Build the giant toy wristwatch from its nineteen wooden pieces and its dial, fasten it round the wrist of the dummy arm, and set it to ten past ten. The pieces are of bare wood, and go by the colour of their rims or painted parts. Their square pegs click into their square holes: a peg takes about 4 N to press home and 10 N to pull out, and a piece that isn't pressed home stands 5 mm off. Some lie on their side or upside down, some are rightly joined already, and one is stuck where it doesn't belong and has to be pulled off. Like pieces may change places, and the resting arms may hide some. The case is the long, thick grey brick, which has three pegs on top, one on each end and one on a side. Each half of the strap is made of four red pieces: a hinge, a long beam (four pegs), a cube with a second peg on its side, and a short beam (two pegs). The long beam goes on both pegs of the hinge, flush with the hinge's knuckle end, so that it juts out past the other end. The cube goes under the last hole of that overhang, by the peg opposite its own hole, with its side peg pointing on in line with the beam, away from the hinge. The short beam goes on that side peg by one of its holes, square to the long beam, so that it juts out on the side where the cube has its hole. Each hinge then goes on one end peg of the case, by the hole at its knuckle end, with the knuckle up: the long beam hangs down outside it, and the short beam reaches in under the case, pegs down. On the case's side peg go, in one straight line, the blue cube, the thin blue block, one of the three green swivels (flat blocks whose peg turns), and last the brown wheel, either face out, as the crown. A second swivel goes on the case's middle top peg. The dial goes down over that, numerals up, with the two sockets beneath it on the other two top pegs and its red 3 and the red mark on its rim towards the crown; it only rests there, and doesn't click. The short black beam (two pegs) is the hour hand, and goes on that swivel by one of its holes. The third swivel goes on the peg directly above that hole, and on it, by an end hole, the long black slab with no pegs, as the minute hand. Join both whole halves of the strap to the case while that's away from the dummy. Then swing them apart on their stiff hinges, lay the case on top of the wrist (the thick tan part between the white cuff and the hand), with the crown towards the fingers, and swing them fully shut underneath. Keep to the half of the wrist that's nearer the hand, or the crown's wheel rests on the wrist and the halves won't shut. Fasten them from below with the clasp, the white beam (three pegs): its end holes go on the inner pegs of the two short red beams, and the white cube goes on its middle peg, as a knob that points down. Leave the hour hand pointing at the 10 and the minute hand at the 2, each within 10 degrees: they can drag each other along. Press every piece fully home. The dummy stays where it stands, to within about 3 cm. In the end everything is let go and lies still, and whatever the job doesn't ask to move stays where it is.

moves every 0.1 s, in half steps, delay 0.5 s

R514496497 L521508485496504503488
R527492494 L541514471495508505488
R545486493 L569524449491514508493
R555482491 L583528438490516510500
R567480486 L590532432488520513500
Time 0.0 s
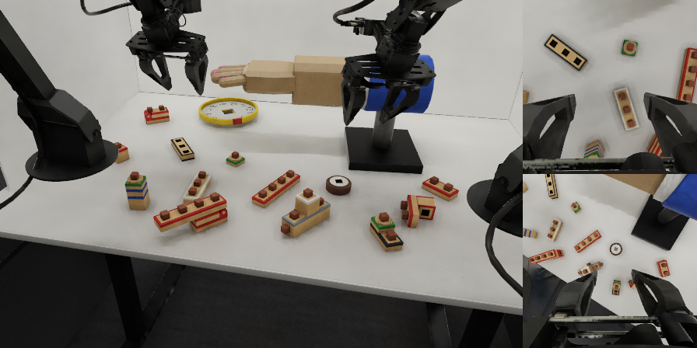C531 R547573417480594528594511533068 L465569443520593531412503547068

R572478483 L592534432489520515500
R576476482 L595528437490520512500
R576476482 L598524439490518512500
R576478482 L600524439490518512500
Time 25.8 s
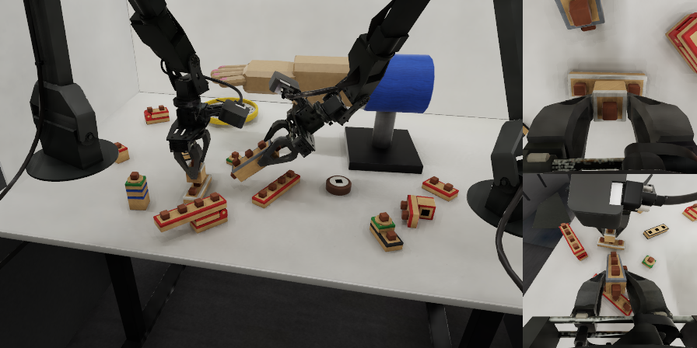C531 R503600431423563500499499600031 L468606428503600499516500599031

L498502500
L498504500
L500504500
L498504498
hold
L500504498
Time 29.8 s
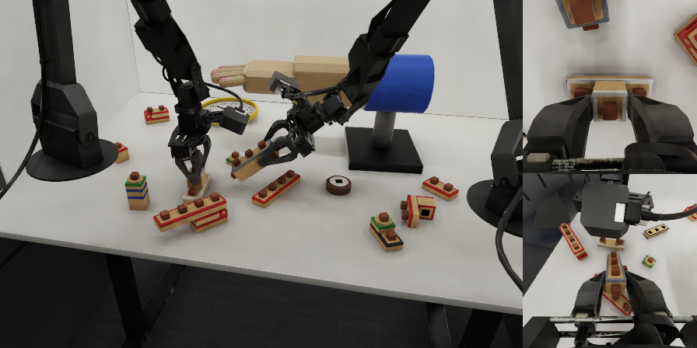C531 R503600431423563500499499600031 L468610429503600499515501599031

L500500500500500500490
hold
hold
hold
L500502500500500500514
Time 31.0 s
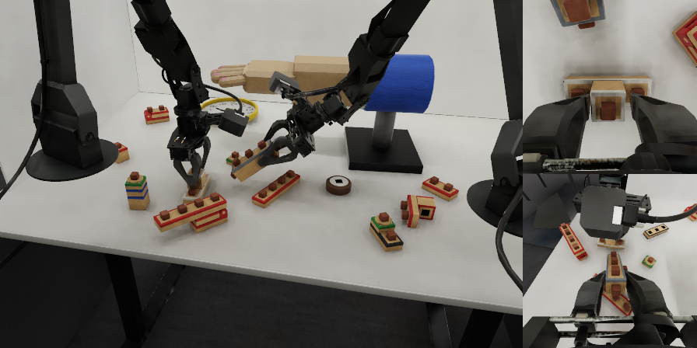C531 R503600431423563500499499600031 L468611428503600498515501599038

R497482495512488489490 L498444500
R490466492519478484490 L482430512490474502500
R486450493525472481490 L469430527484452503500
R484444493530466479490 L458444535477434507520
R485440495534464477490 L457454538475430507520
R487442495534464475490 L459462537473430508512
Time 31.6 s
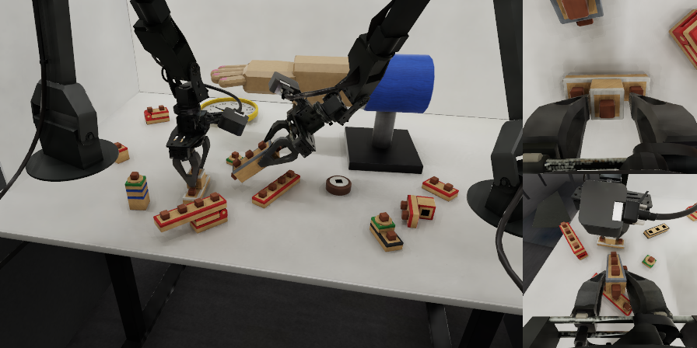C531 R503600430424566499497497600031 L467607427502600496516503599038

R484440493534464475490 L460468535471430510500
R487442495532466477490 L466468534471432510500
R487444495532466479490 L472468530470432512500
R489452498527472482490 L484472524468434513500
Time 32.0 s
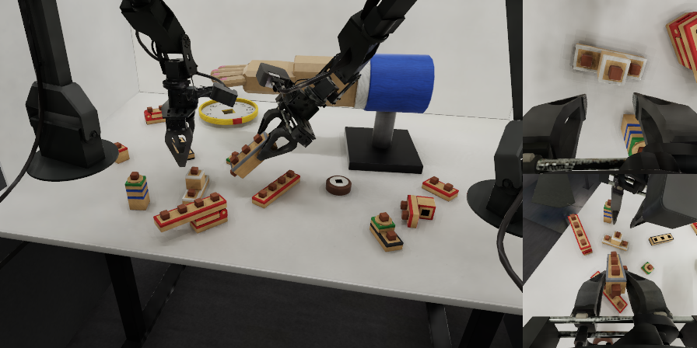C531 R501593428434575496477485596031 L460598430501599484481516597055

R490456500523478485490 L495476517468434515500
R493470504515488493490 L507480513466434515500
R495478505510494498490 L515480511467436517500
R497484507 L520480510465438517500
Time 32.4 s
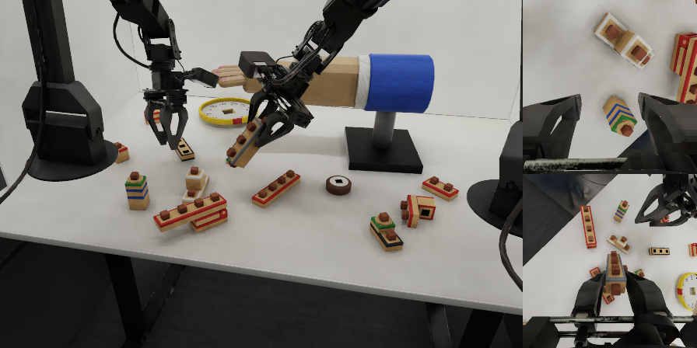C531 R499585426447584497455475586031 L454593435505594467441529575057

R495486507 L523480512463440518500
R495486507 L523478514461440518500
R495486507 L522476516459440521500
R495488505 L528476515457444521500
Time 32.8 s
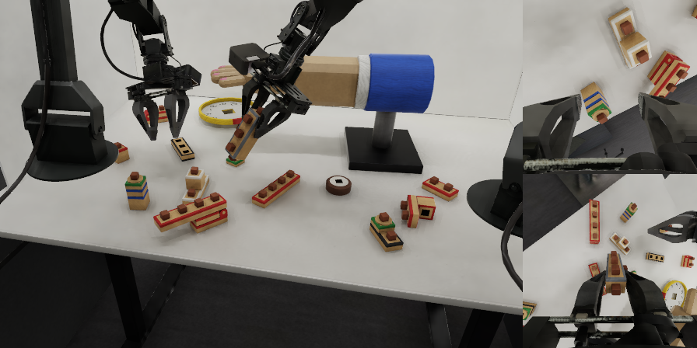C531 R498581426453588499445472578031 L454590436512586450413533537057

R496494501 L531476512455446521500
R498496500 L546482507455448521500
L558486502453448522500
L569492496451452522500
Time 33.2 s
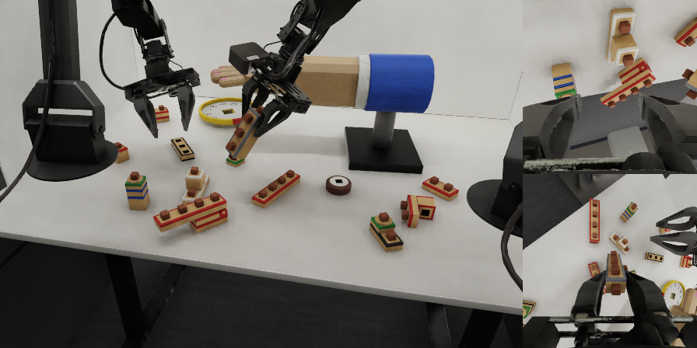C531 R498580426453588500445471578031 L458587437523574436403524493057

L576494493447454521500
L583494489445458521500
L583494489443460520500
L577500476456472515500
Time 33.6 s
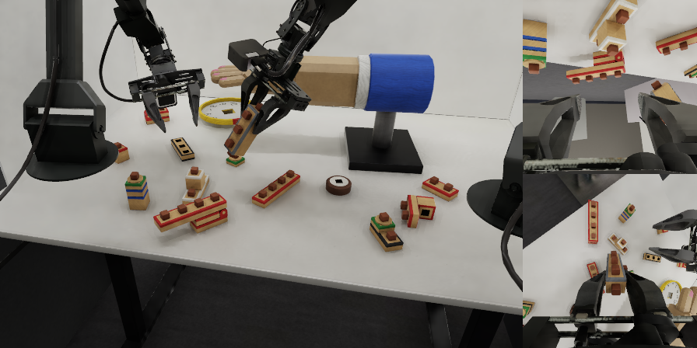C531 R498579426452588500445470578031 L465585437536558427410502456057

L570506463469482508500
L545502470484490503500
L523498483492496502500
L507496496
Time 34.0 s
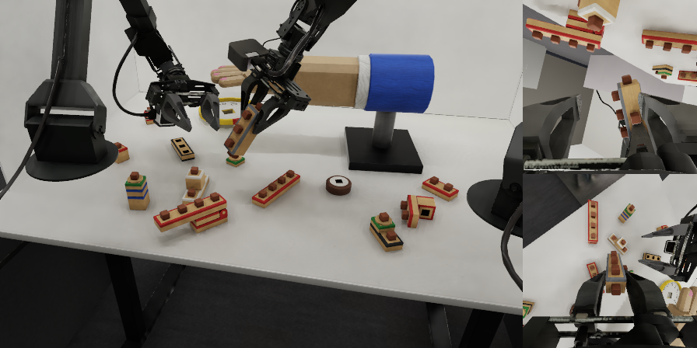C531 R498579426452588500445470578031 L478585435551538423428470438057

L504494499
L502494500
L502494500
L502496498
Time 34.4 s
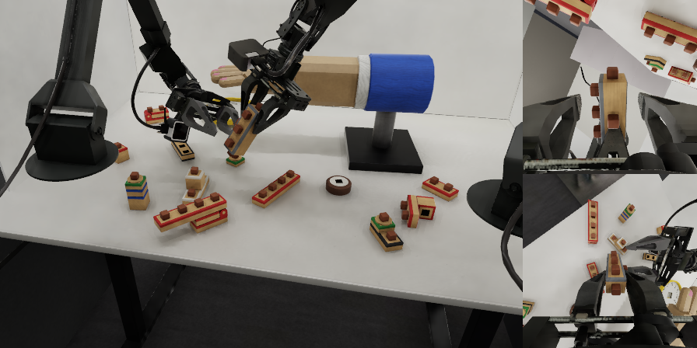C531 R498579426452588500445470578031 L486587431555530422434459437057

L502496498
L502496500
L502496500
hold
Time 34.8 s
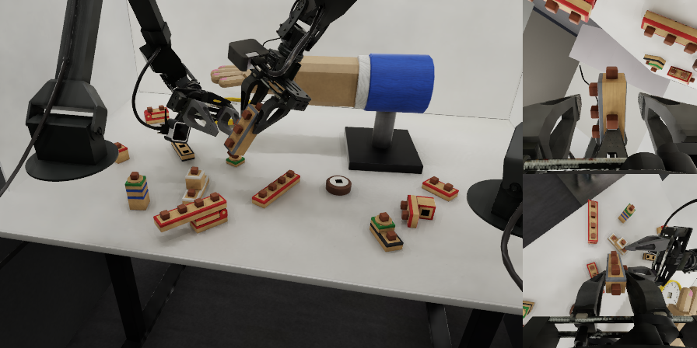C531 R498579426452588500445470578031 L486587431556530422434458437057

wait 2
L501500496
L507500493
L508502490
L508504490
L508504488
L508504488
L508504488504500501500
L507504493
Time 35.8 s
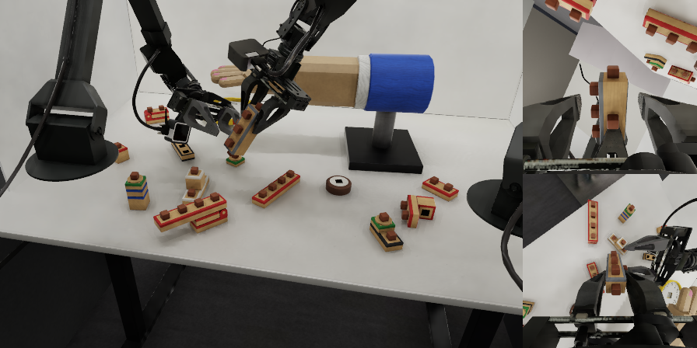C531 R498579426452588500445470578031 L487586430556529422435458437057

L507504493
L509504492
L508504490
L508506488
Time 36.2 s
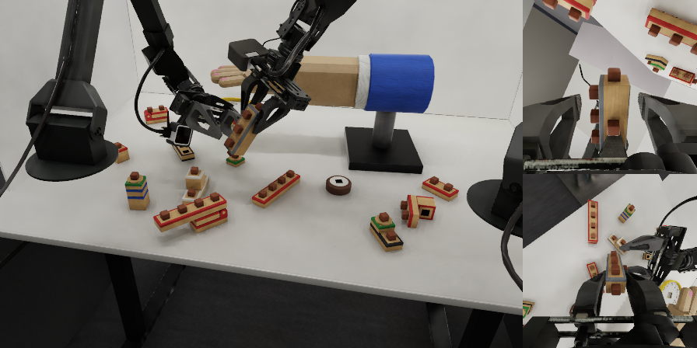C531 R498579426452588500445470578031 L489587428556530422435457437057

L508506488
L508504490
L508504490
L508504490
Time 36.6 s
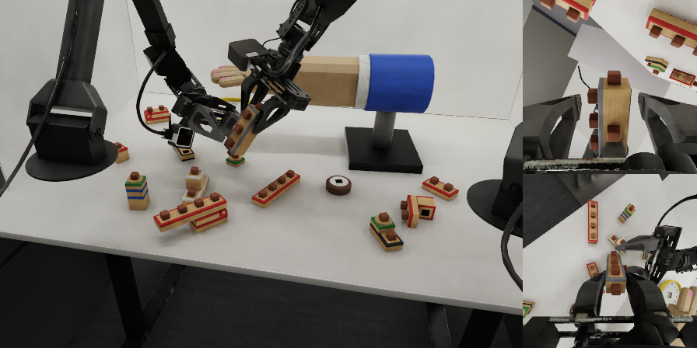C531 R498579426452588500445470578031 L490588426556530423435457437057

L505504493
hold
hold
hold
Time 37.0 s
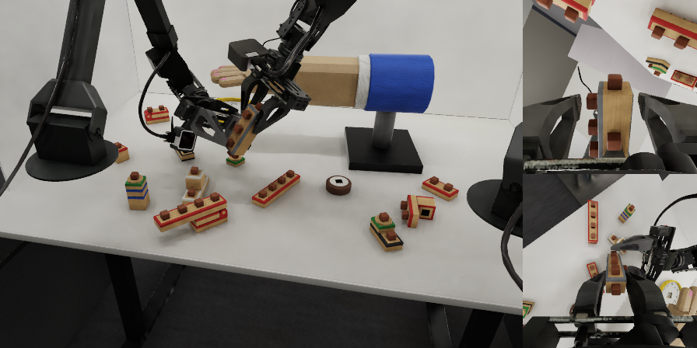C531 R498579426452588500445470578031 L491589424556530423435457437057

hold
hold
hold
hold
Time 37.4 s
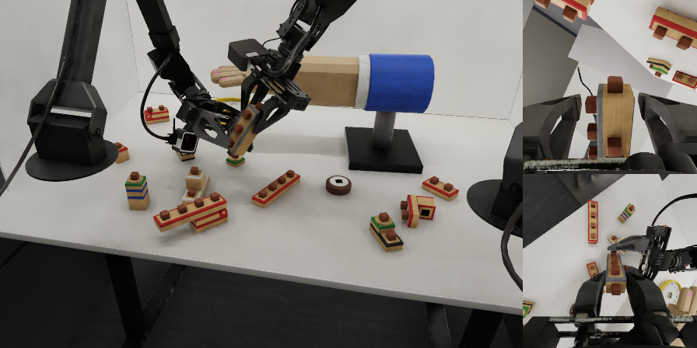C531 R498579426452588500445470578031 L492589423555531422435457437057

L498500500498500500460
L498500500498500500460
L500500500498500500460
L500500500498500500460
L500500500500500500460
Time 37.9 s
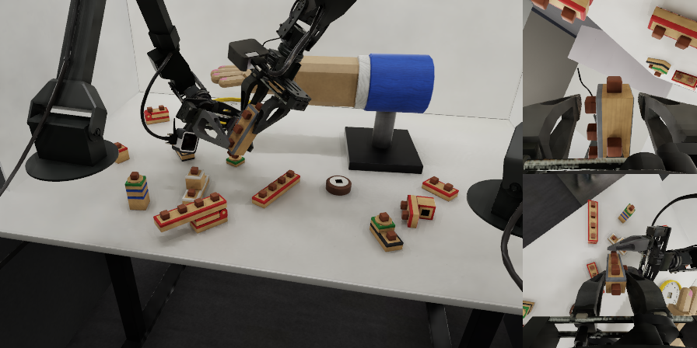C531 R498579426452588500445470578031 L492589423555531423435458437057

L500500500500500500460
hold
hold
hold
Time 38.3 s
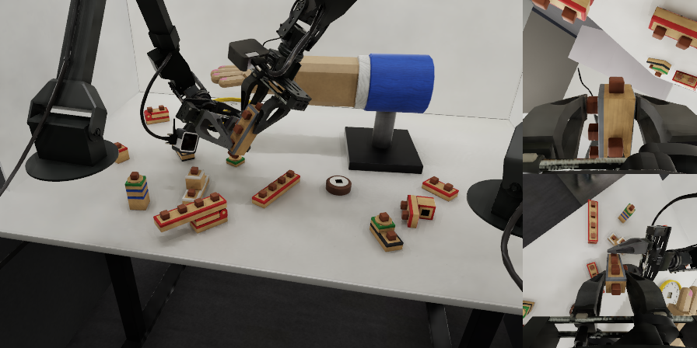C531 R498579426452588500445470578031 L492589423555531423435458437042

hold
R498500500500500500522
R500500502500500500522
R500500500500500500519
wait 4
R508488500
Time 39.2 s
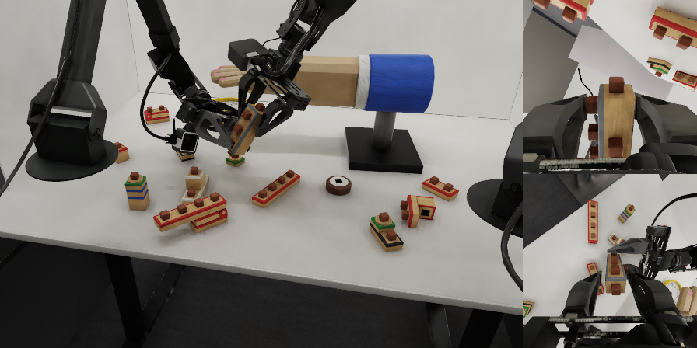C531 R498579426452588500445470578052 L492589423555531422435458437042

R516474501
R527456501
R535444503
R553442501500506498500 L498500498
R567446498497510496500 L495498497
R580462494497514496500 L485486479505506497490
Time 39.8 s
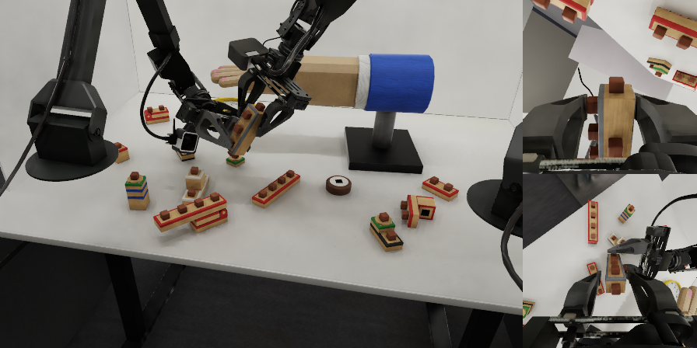C531 R498578426452588500444470577052 L492589423555531422435458437042

R589480484493516493500 L474474462511514494490
R594492481493518493500 L492474461526532488490
R594494481493520493500 L514482467538546484490
R594496481493520493500 L537490472545558481490
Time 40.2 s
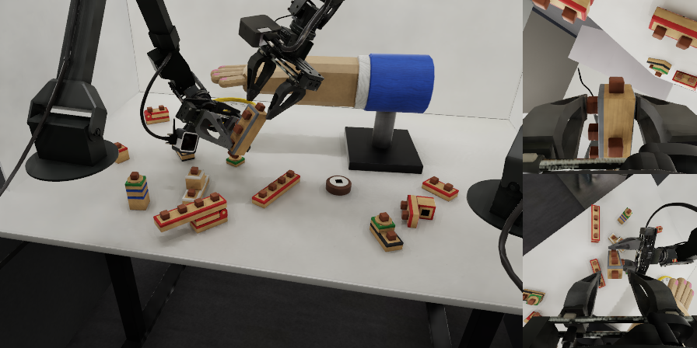C531 R505567426452588501446469578052 L492589423555531422435458437042

R593498477492520491500 L547496480547560480490
R593500477490520492500 L549502490549560480490
R593500477490520492500 L552506493549558478490
R593502477491520494500 L552510495549558478490
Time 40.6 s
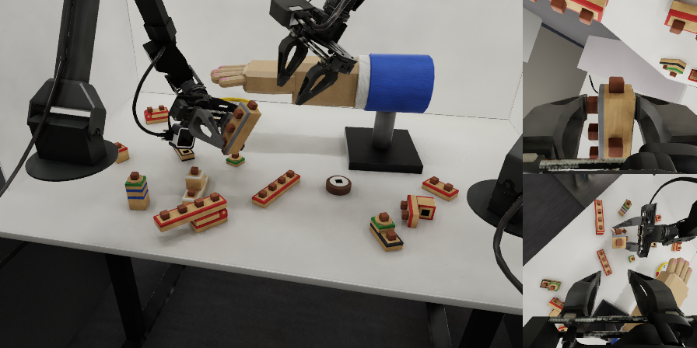C531 R519562424454589505454472584052 L490585416545537419424469443042

R594500479491520494500 L554514495549558478490
R591500477490520492500 L554518495549560478490
R591502477490520492500 L556518497550560477490
R581502477491516494500 L557522498550560475490
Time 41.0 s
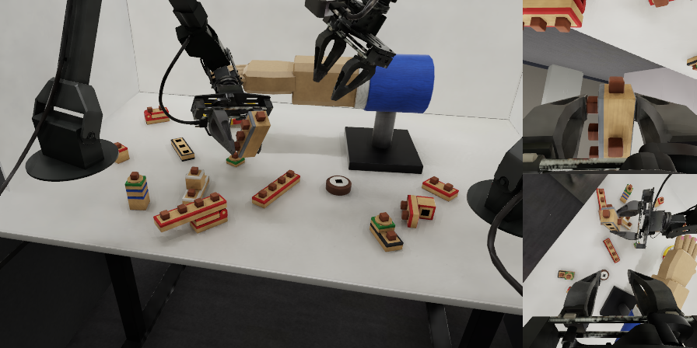C531 R535559421458590507463475590052 L498586412521556420405492470042

R575504478491516494500 L559522500550560475490
R556508482491510496500 L561526500550560475490
R540510486493506497500 L563528499550560475490
R522516489493502497500 L563534497550560473490
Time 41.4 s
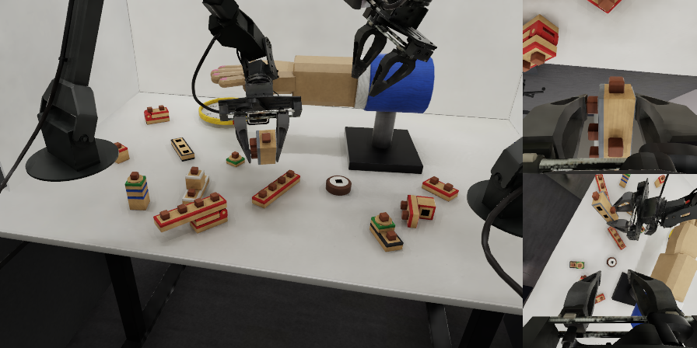C531 R551556418462592510475479595052 L506591409500577436401508509042

R511516492494502499500 L565536499550560473490
R505516493494500499500 L565546499548560474490
R505516495494500499500 L560556496548560476490
R505516495494500499500 L546568497537548482490
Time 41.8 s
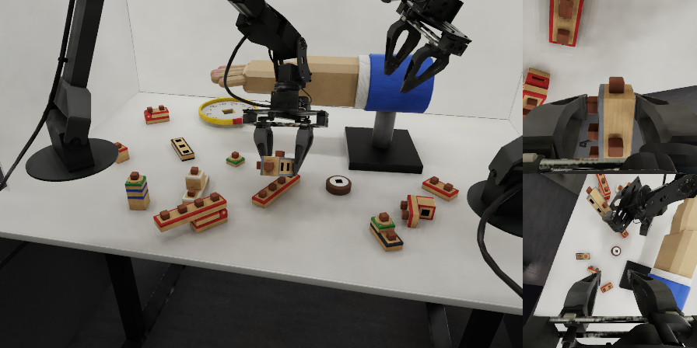C531 R560555416465593511481481596052 L513596407492590458410512542042

R505516495494500499500 L534576497528536488490
R503514495 L519552502515520493490
R504510497 L510526500507510496490
R500506498 L505510503
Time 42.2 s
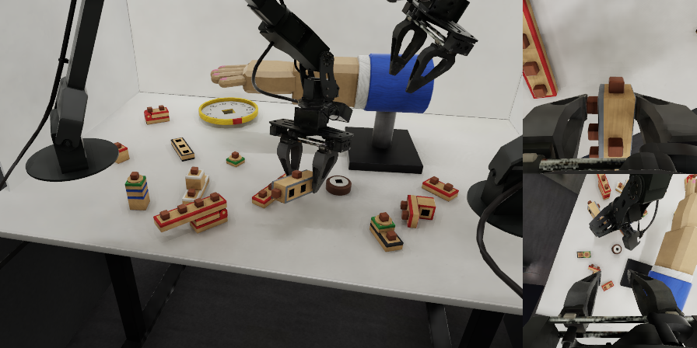C531 R561555416465593512481481596052 L523604407497599488432507573042

R500504498 L504506501
L504504501
L504504501
L504502499
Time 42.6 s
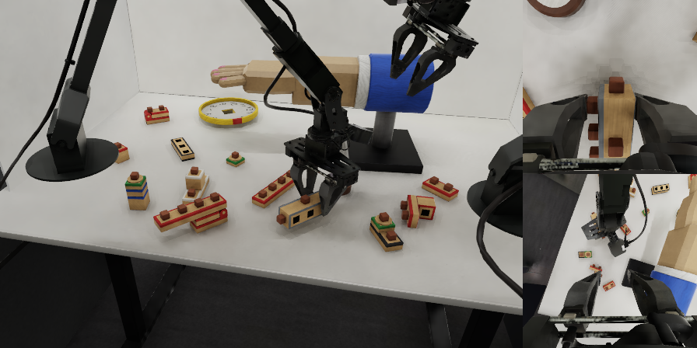C531 R561556415465593510482483597052 L527613406501600499443501582042

hold
hold
hold
hold
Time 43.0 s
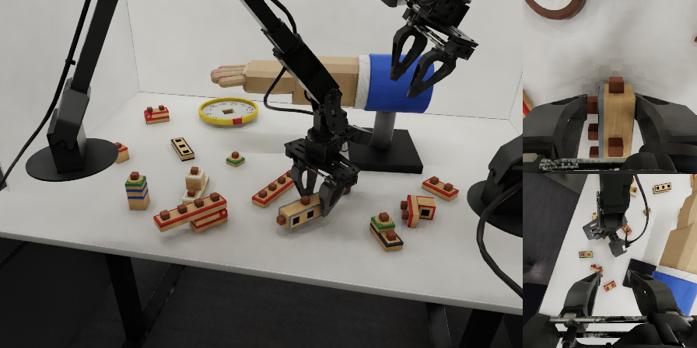C531 R561557415465593509481484597052 L527614406501600500444501583042

L504498501
L502504500
L500510502
L500514500
L502508502
L500508500
L500508500
L500510500
L502506500
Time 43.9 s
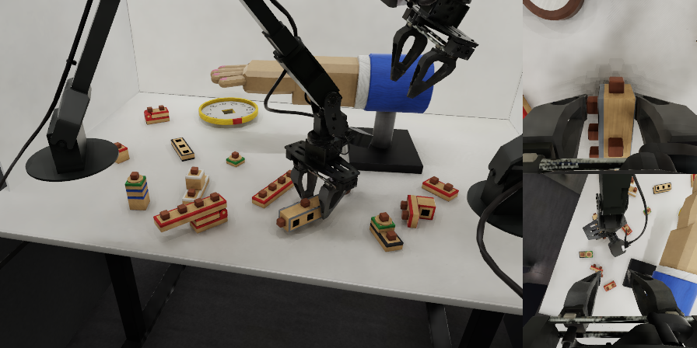C531 R561557415465593509481484597052 L527615406501600500444500583042

L500504500
hold
hold
hold
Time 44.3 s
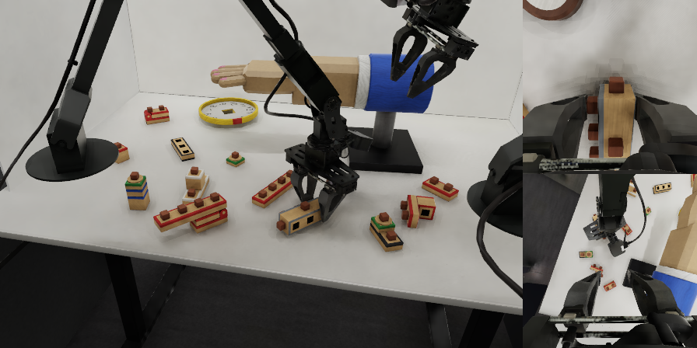C531 R561557415465593509481484597052 L527617406501600500444500583042

L500500500500500502522
L502500500500500500522
L502500500500500500519
hold
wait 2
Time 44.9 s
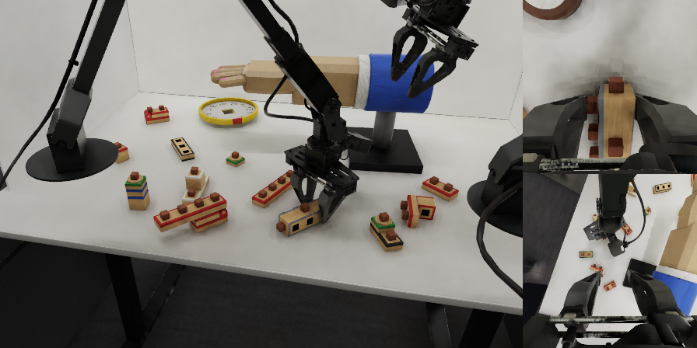C531 R561557415465593509481484597052 L527617406501600500444500583043

hold
L500474500
L500450500
L484416503498494500500
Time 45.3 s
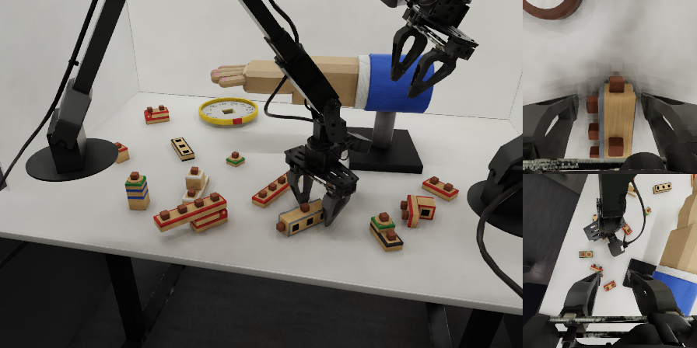C531 R561557415465593509481484597052 L527617406501600500444500583062

L471392508496490501500
L439394513491480504494
L410408521487472507494
L395422524483466508500
L388426523484464510500
L384440522482464510500
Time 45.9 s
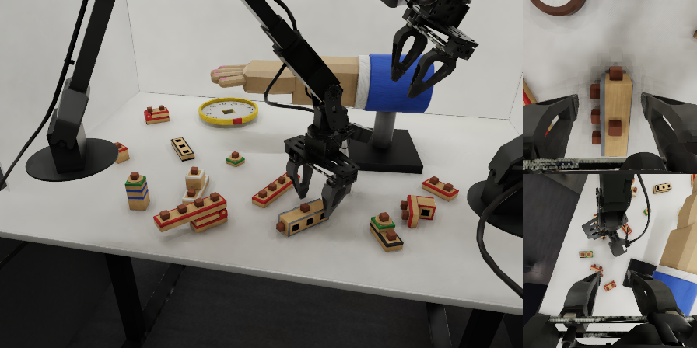C531 R561557415465593509481484597052 L525607406500600499443501582062

L379452519482464510500
L377470519480464510500
L375484518480464512500
L375492518480462512500
